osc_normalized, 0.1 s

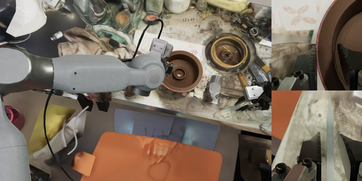R 508 -273 33, -16 39 -91, 93 37 -1, 21. L 603 4 50, 49 -11 -86, -20 -98 1, 21. Camera 118 -8 1098, 33 7 -94, 22 -98 0

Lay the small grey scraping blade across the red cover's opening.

[-0.004, -0.001, -0.012, 0.000, 0.000, 0.000, 0.59, 0.002, 0.002, -0.002, 0.000, 0.000, 0.000, 1.00]
